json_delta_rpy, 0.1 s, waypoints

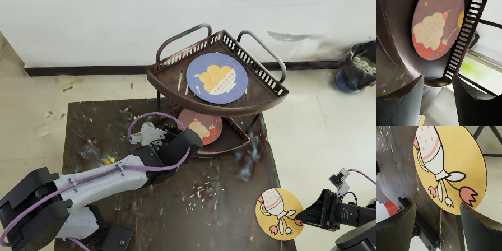R 244 -337 53, 6 76 -65, 14 -65 -75, 58. L 330 54 120, 74 5 -67, 67 -9 73, 39. Camera 8 -2 895, 43 9 -90, 33 -94 6

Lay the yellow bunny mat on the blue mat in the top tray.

{"right": {"position": {"x": 5.9, "y": -18.1, "z": 3.4}, "rotation": {"roll": 3.7, "pitch": 4.6, "yaw": -8.5}}, "left": {"position": {"x": -12.3, "y": 2.8, "z": 42.0}, "rotation": {"roll": 1.5, "pitch": -3.1, "yaw": 1.5}, "grip": 0.58}}
